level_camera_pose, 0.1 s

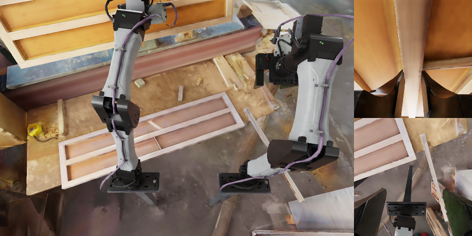R 320 538 429, -1 88 47, 100 1 0, 87. L -195 438 673, -30 43 85, 13 90 -40, 24. Camera 856, 0 88 48, 100 0 0
R580634357499588547600501500087 L451609418470543585513590460024

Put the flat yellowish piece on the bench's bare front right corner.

R576640362491585551599503513087 L452611419470544585513590458000
